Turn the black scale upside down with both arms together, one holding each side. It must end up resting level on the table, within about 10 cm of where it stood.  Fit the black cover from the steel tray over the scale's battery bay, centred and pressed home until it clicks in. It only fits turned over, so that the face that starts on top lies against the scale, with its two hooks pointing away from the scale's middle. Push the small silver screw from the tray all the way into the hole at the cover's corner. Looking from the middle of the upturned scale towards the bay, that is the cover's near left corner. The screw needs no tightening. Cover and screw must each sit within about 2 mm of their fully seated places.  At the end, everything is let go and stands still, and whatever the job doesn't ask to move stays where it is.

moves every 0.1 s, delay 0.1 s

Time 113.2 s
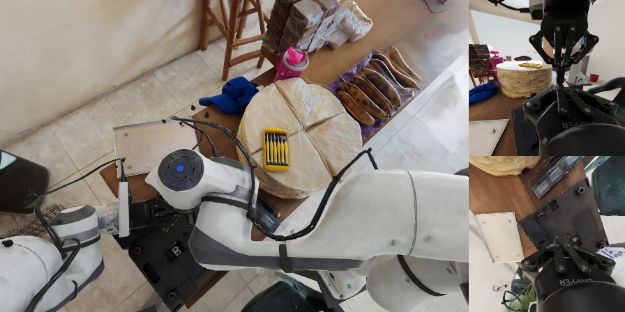C568 R487671276500600501519501402003e597567250 L488675276598501520520500402000e439569208

L500498499
L500498499
L500498499
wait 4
L500499499500501500521
L500499499500501500521
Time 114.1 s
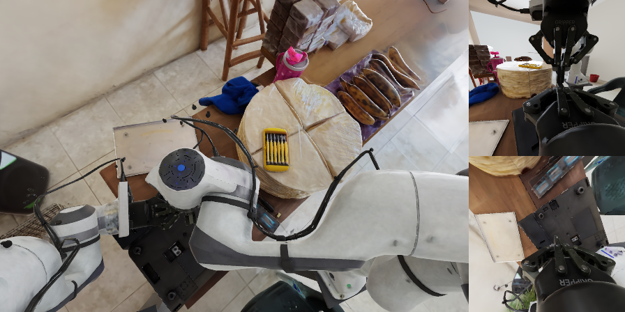C568 R487671276500600500519500402003e598567250 L488674276598501520520500402001e439568208

L500500499500501500520
R501501498 L500500500500500500507
R500501496 L499501502
R500501496 L499501502
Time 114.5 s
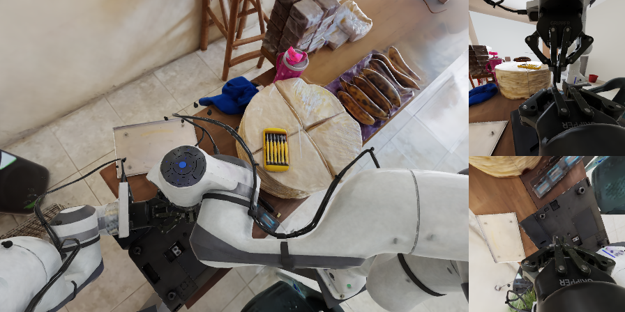C568 R487671277499600500518501402003e598567250 L489674275598500519519500402021e439568208

R500501496 L499501502
R500501496 L499501502
R500501496 L499501502
R500501496 L499501502
R500501496 L499501502
R500501496 L499501502
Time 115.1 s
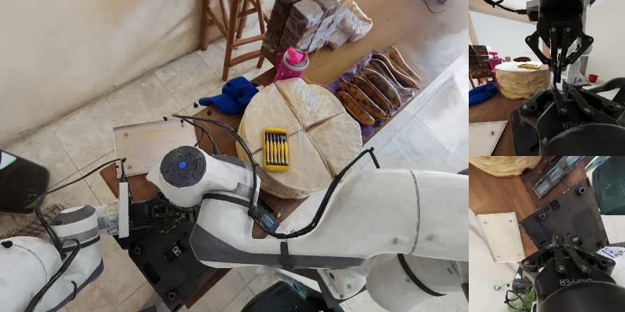C568 R487671277499600500519501402003e598567250 L489674275598500519519500402021e439568208

R500501497 L499500502
R501497499 L500502502
R501494500 L500504502
R501490500 L497505501
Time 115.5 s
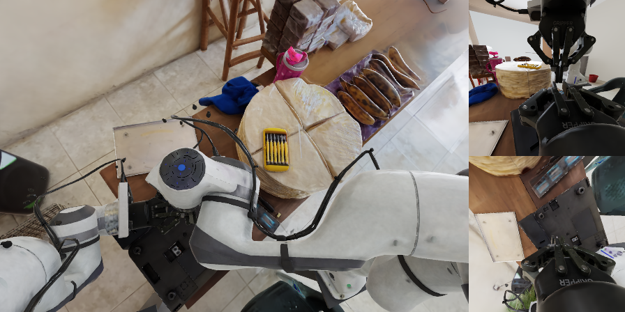C568 R487671276500600500520500402003e598567250 L488674275598500519519500402021e439568208

R501487500 L494507501
R510487494 L488507500
R519487489 L482508498
R522497480500496503497 L474505498
R524508471499491505497 L467502500
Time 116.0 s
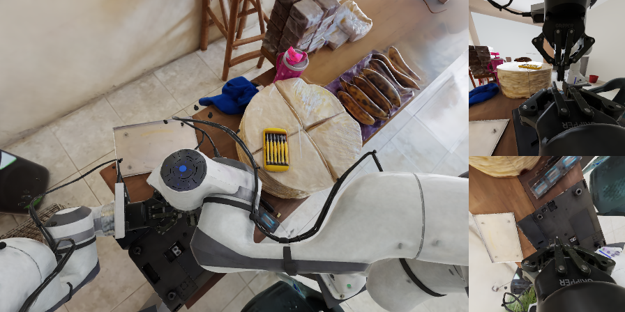C568 R489670274500600499520499402003e599566248 L485673275598499520520500402021e438568208

R518509476500491506497 L472503500
R513514477500490508497 L471501501
R509518477500488510497 L471499501
R505516480500489509497 L474500501498503502500
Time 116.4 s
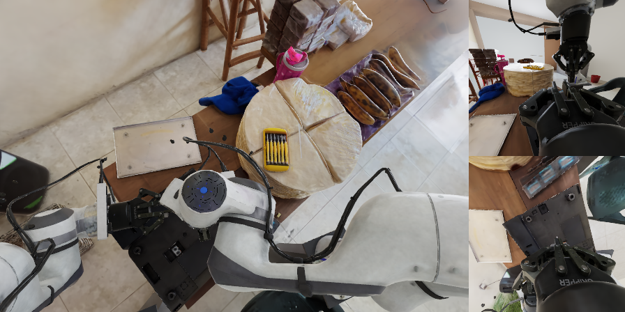C568 R494676264497600496530497405003e604564243 L476671275598499521521501402021e435568207

R505519478500489509497 L470498502498502502500
R504521477500489509497 L466496502497502501500
R501514483500491508497 L473498501497502501500
R500515489500494507497 L470497501497502501500
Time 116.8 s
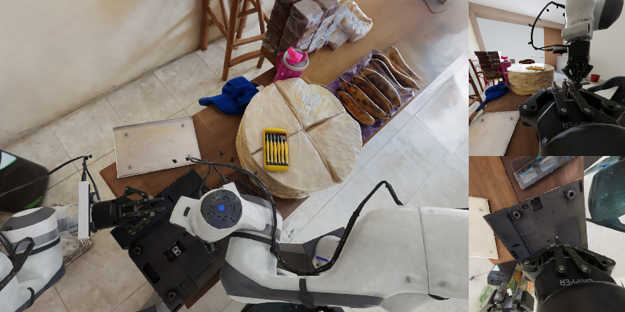C568 R497685257491599494541498409003e605564241 L467668275598499521521502402021e433568206

R497514494501496506497 L471498502497503501500
R495512497501497505497 L474499502497503501500
R493514498500498504497 L482503502497503501500
R490514499500499503497 L491508501497503502500
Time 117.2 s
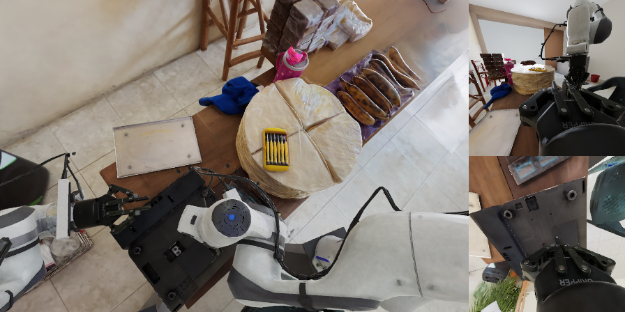C568 R499691254489599494545499411003e604564241 L458664276598499521521503402021e431568205

R488514501500499503497 L498511500496503501500
R487512501500499503497 L501512500496503501500
R487510502500499503497 L501512500496503501500
R488509503501499503497 L501512500496503501500
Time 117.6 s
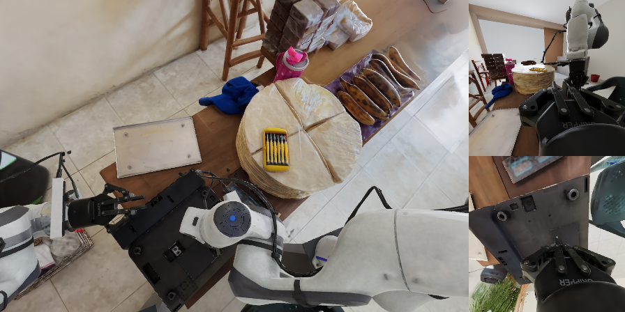C568 R500696253488599492545499411003e602565243 L456663276598499521521503402021e430568205

R488507504501499503497 L501511501497502501500
R489507504502499503497 L501510502
R489507505502499502497 L502507502
R489505505502499502497 L502504501
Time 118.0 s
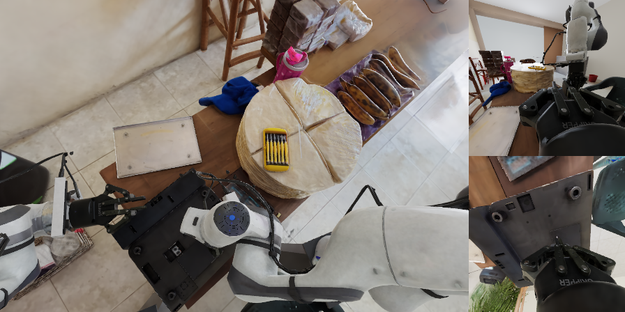C568 R499699253488599491545498411003e600565245 L456666276598500520520500402021e430569207

R489503505502499502497 L502500501
R488500506502499502497 L501498500
R488498506503499502497 L501497500
R488497506503499503497 L500497499
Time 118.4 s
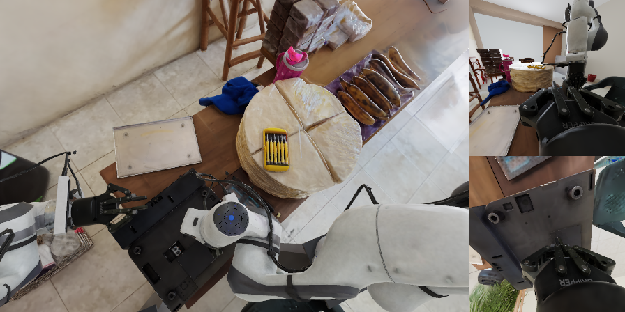C568 R500701252488599491546497411003e599566245 L457667276598501519519499402021e430570209

R488497506503499503497 L500498499
R490498505 L500498499
R492499503 L500498499
R494499502 L500498499
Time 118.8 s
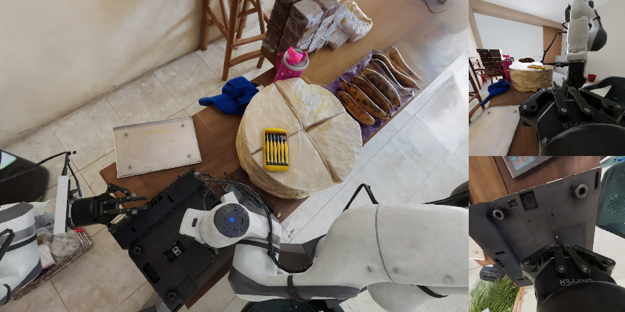C568 R498700254486599493547501412003e599566246 L457667276598501519519499402021e430570209

R495499501 L500498499
R497500500 L500498499
L500498499
L500498499
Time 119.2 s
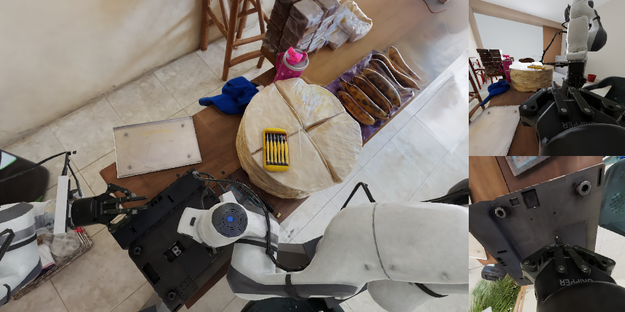C568 R496700254485599494547501411003e598566246 L457667276598501519519499402021e430570209

L500498499
L500498499
L500498499
hold
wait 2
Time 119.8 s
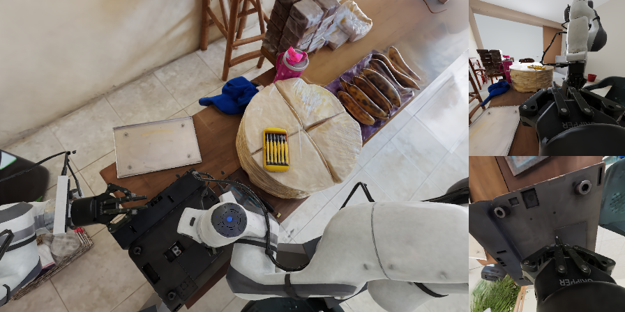C568 R496700254485599493546501411003e598566246 L457666276598500519519500402021e430570208

hold
hold
hold
hold
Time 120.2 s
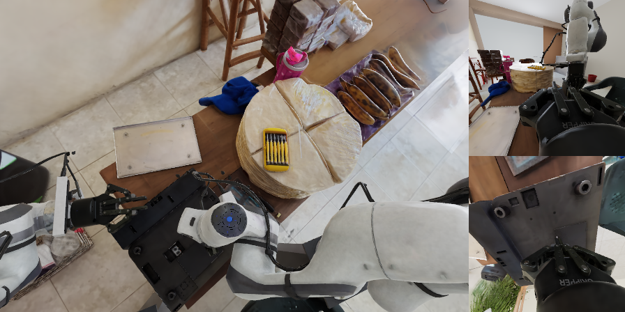C568 R496700254485599493547501411003e598566246 L457666276598500519519500402021e430569208

hold
R502500500
R502501500
R502502500
R502503500
R502504500
R502505500
R502505500
R503506499
R503507499
R503508499
R503507499
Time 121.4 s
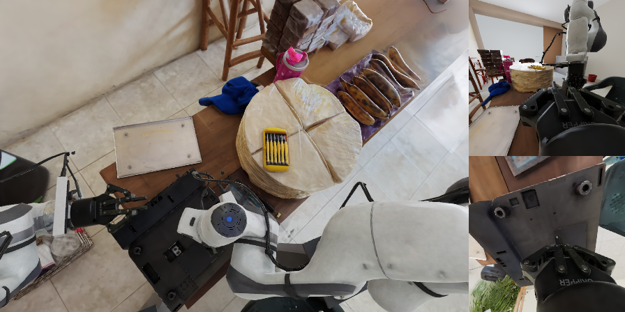C568 R497701254486599494547501412003e598566247 L457666276598500519519500402021e430569208

R502506500
R502505500
R502504500
R502504499
R501504499
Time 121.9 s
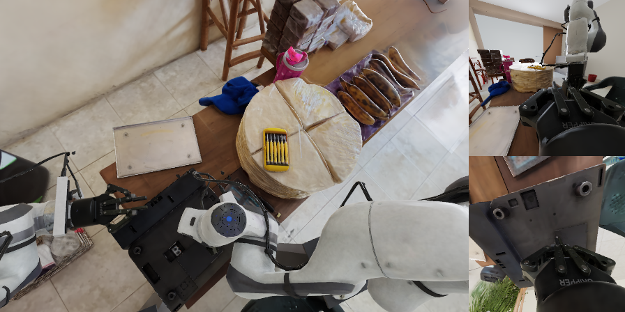C568 R497702254486599493547501412003e598567247 L457666276598500519519500402021e430569208

R501503499
hold
hold
hold
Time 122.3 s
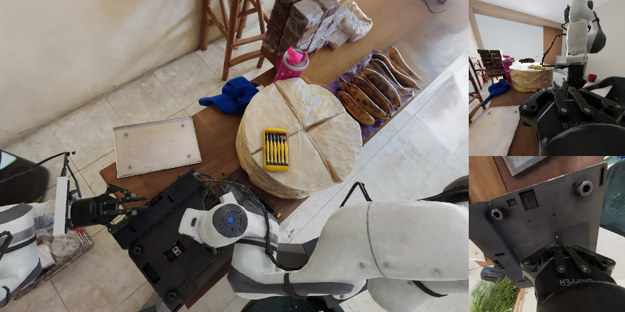C568 R497702254485599493547501411003e597567247 L457666276598500519519500402021e430569208

hold
R501501500
R501502500
R501503500
R501504500
R500504500
R500504500
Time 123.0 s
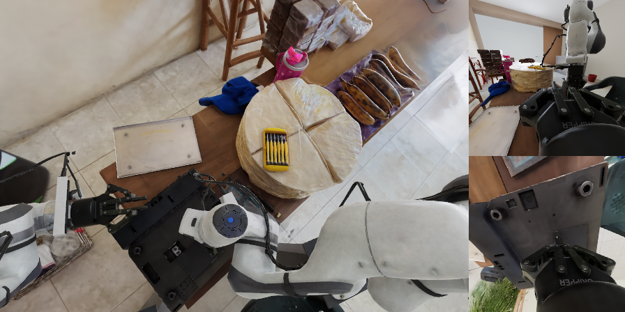C568 R497703254485599494546501411003e597567247 L457666276598500519519500402021e430569208

R500505500
R501505500
R501505500
R501505500
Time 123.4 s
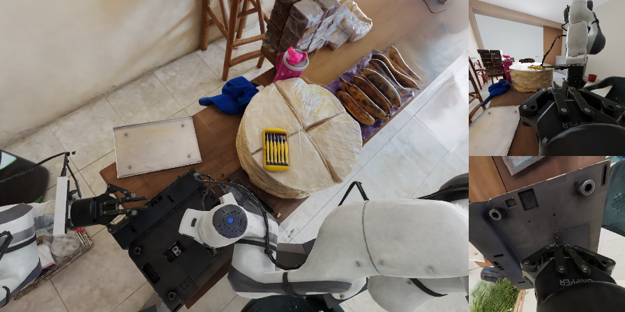C568 R497704254485599494546501411003e596567248 L457666276598500519519500402021e430569208

R501505500
R501506500
R501505500
R501503500
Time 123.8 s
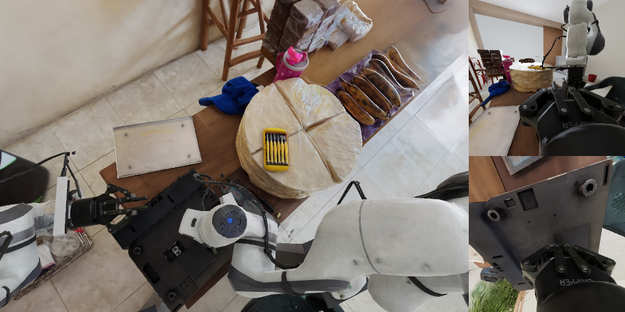C568 R497705254485599494546501411003e596567248 L457666276598500519519500402021e430569208

R501502500
R501502500
R501502500
R501502500
R501502500
R501502500
R501502500
R501502500
R501502500
R501502500
R501502500
R501502500
R501502500
R501501500
R501500500
R501500500499500499514
R501500500499500499513
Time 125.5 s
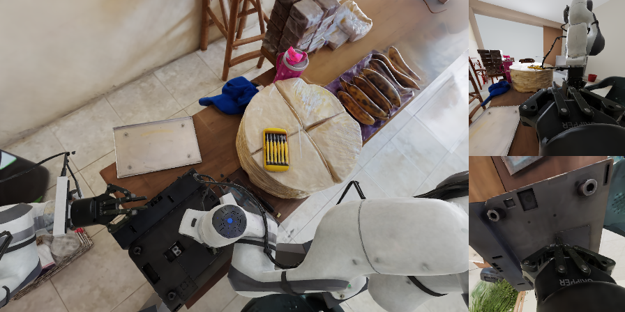C568 R497705254485599494546501411003e596568248 L457666276598500519519500402021e430569208

R501500500499500499513
R502501499
R501501498
R501501498
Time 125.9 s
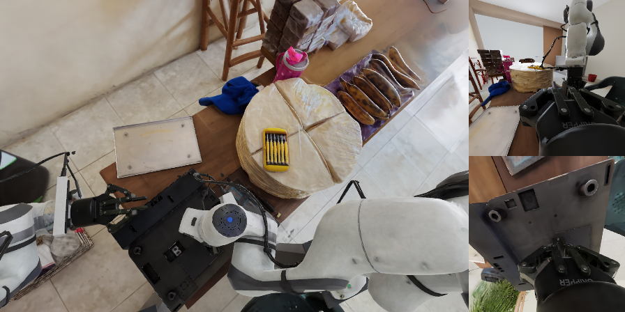C568 R497705255485599494546501411016e596568248 L457666276598500519519500402021e430569208

R501501498
R501501498
R501501498
R501500498
R501500498
R501497498
R500494499
R500491499501500497500
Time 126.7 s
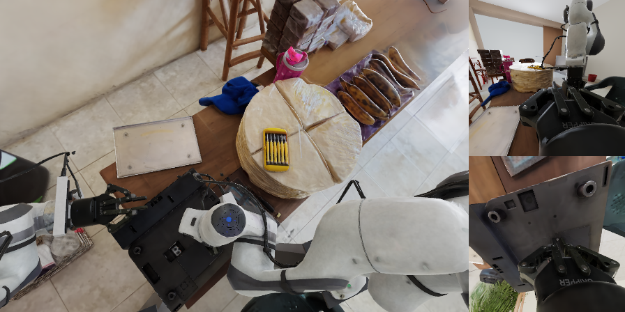C568 R497705254486599493546500411016e596568248 L457666276598500519519500402021e430569208

R500488499503500495500
R499488500505500493500
R495487502507501492500
R493488503507501493500
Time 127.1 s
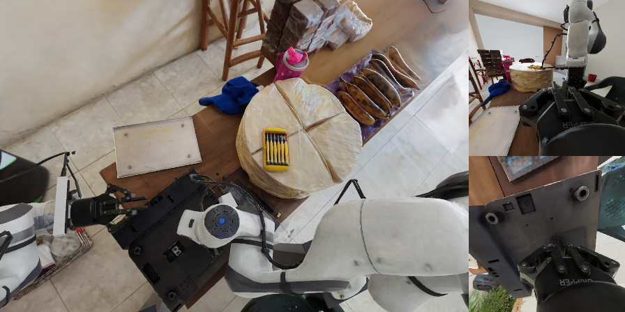C568 R500705253494600494547498412016e595568248 L457666276598500519519500402021e430569208

R493490502506501495500
R491491504505501498500
R491491506504502501500
R490492507504502502484
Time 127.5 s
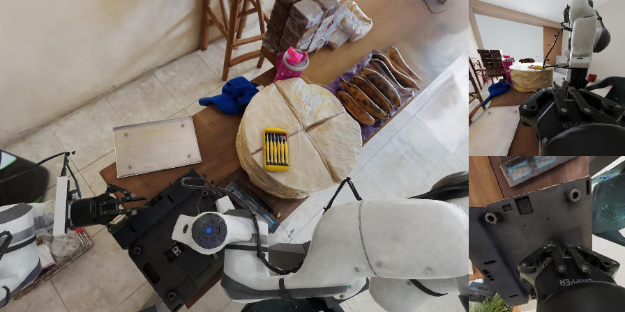C568 R501704252502600497547496412016e594568248 L457666276598500519519500402021e430569208

R490491508504501503484
R490493507504501503485
R490495507504501503500
R490498505503501503500
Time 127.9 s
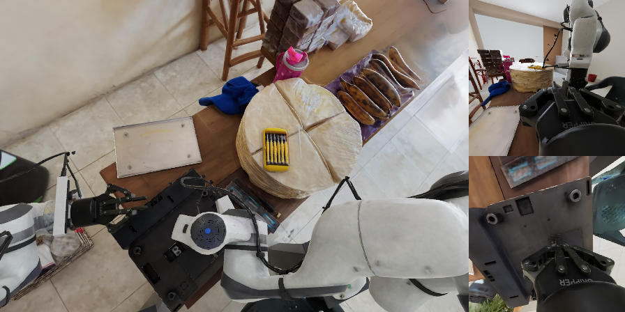C568 R501704253502600498547497412000e594568248 L457666276598500519519500402021e430569208

R491500504503501503500
R490502504502501503500
R490503504502501503500
R489502504502501504500
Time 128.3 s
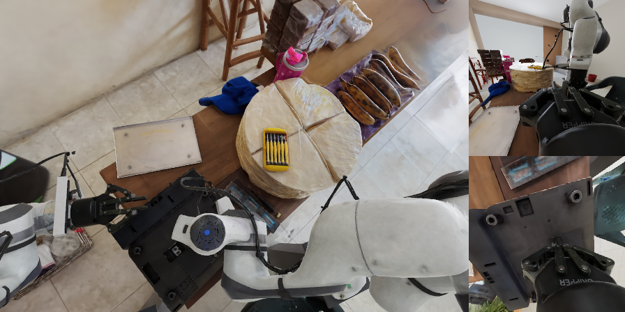C568 R501705253503600499547498412000e593568248 L457666276598500519519500402021e430569208

R490502503502501503500
R490502503502501503500
R490502503501501503500
R490502503501501503500
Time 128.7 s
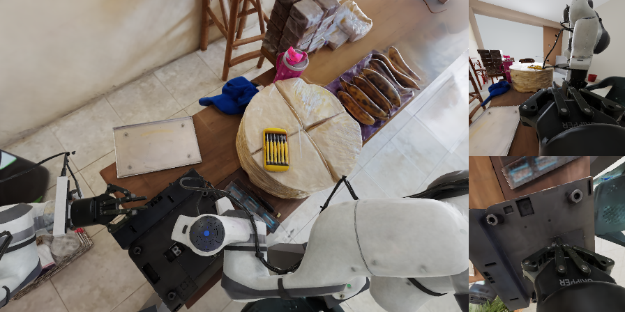C568 R501705253503600499547498412000e593569248 L457666276598500519519500402021e430569208

R490502503501501503500
R491502503501500503500
R492502503501500503500
R492502503
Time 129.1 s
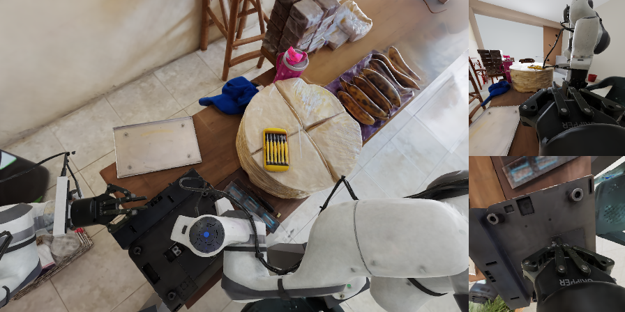C568 R500705253502600500546499411000e593569248 L457666276598500519519500402021e430569208

R493502503
R493502503
R493502503
R494502503
R494502504
R494502504
R494502504
R494502504
R494502504
R494497504500500502540
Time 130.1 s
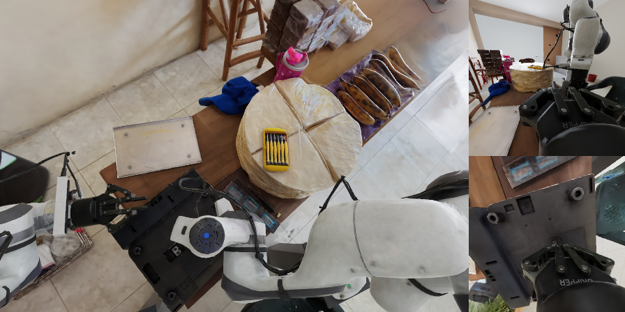C568 R500705253502600500546500411000e593569248 L457666276598500519519500402021e430569208

R494492504500500502540
R493475503500500502539
R491459506500501503527
R487442510500502504515
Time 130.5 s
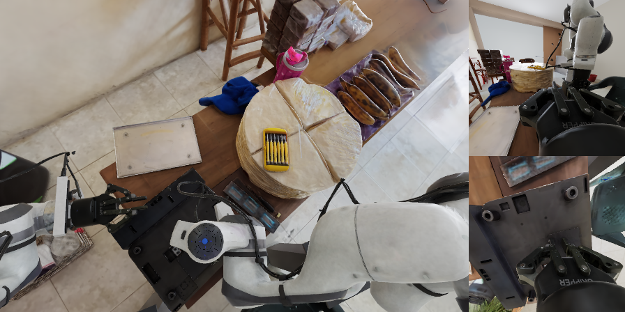C568 R500704251503600501548499412031e594568247 L457666276598500519519500402021e430569208

R492432507500502503500
R499427500
R503426495
R506444493
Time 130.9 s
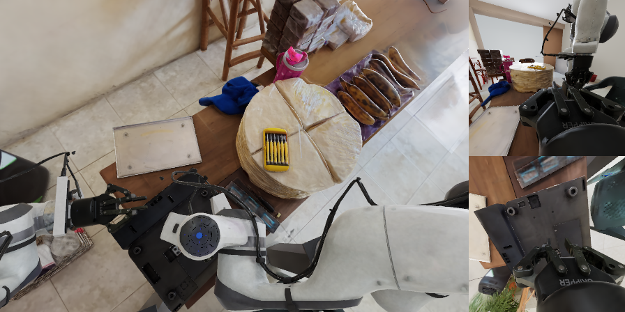C568 R495690254500600502545502410040e598566245 L457666276598500519519500402021e430569208

R507462492498498500500
R508479493497498500500
R508489493497498500500
R507491493497498500500
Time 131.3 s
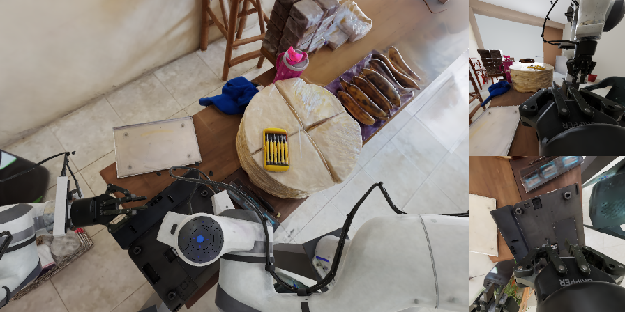C568 R495680254499600503544503410040e603564241 L457666276598500519519500402021e430569208

R507491494497498500500
R506491495497498500500
R505491498
R504493500
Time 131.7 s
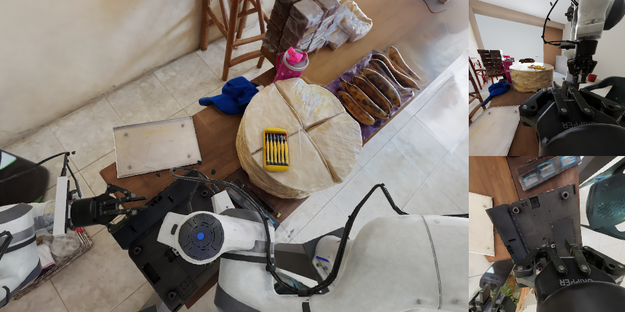C568 R496679252500600500546500411040e604564241 L457666276598500519519500402021e430569208

R503496500
R503500500
R502502500
R502503500
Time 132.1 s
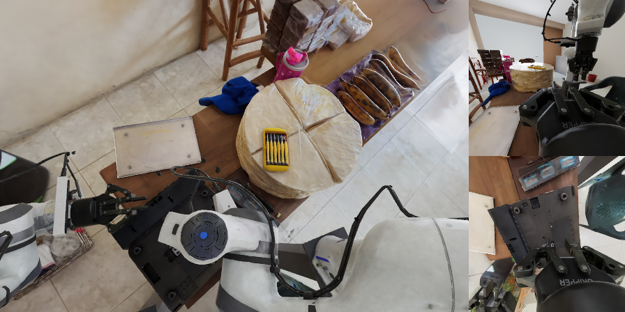C568 R496677252500600500546500411040e605564240 L457666276598500519519500402021e430569208

R500503501
R499501500
hold
R498500500
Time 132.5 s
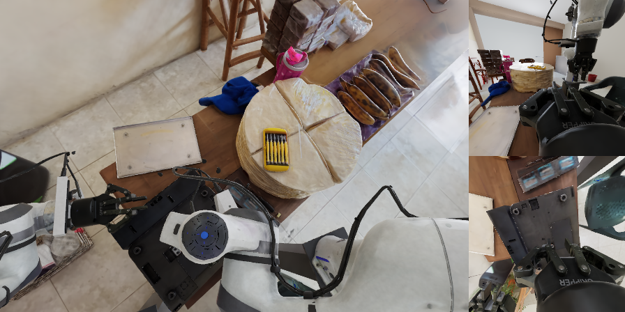C568 R497678252500600500546500411040e605563240 L457666276598500519519500402021e430569208

R498500500
R498500500
R498500500
hold
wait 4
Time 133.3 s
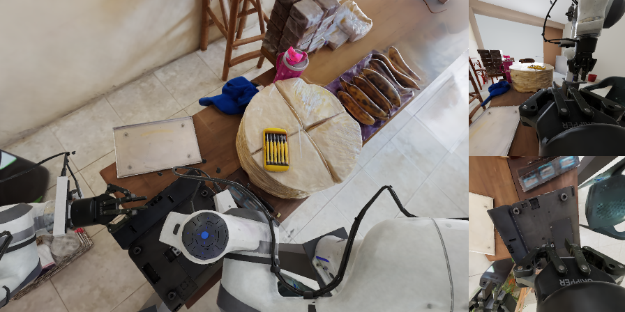C568 R497678252500600500546500411040e605563240 L457666276598500519519500402021e430569208

hold
hold
hold
hold
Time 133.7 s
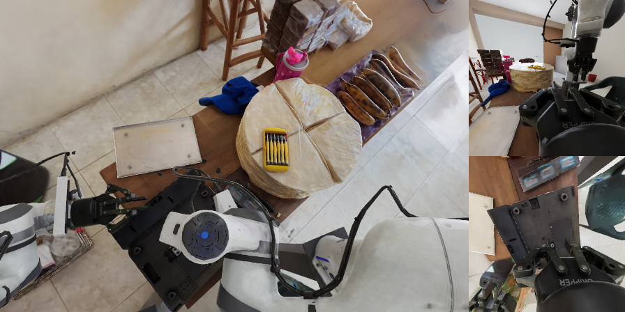C568 R497678252500600500546500411040e605563240 L457666276598500519519500402021e430569208

hold
hold
hold
hold
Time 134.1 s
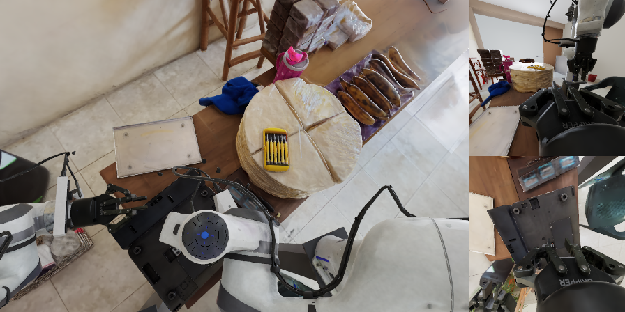C568 R497678252500600500546500411040e605563240 L457666276598500519519500402021e430569208

done
